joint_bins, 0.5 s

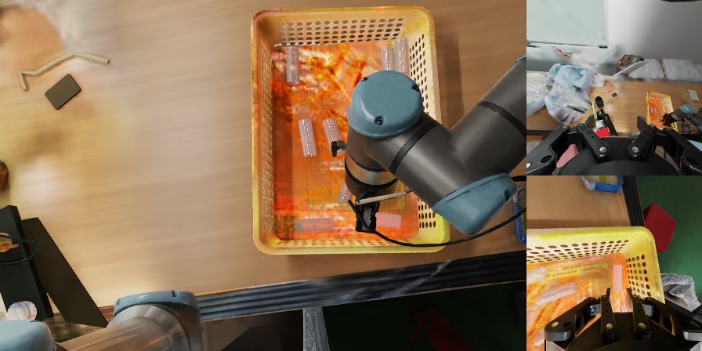R joints 126 -70 109 -118 -76 -39, 286 69 48, -28 9 -95, -92 27 30, 35. L joints 0 -87 -27 -158 62 -90, 258 619 707, 47 -4 -88, 0 -100 4, 88. Camera 220 114 906, 17 12 -98, -14 -98 -15

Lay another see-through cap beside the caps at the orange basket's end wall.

130 133 132 119 128 129 90 128 128 128 128 128 128 255
